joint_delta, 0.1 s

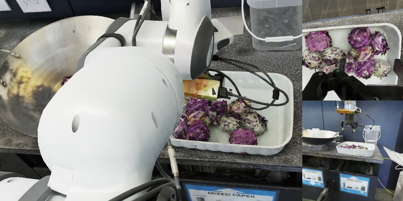R joints -23 25 20 -99 -6 125 5, 662 -51 185, 2 7 -100, 11 99 7, 79. Camera 158 -196 873, 56 29 -78, 20 -96 -21

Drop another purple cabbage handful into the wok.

R446526486530496478381499
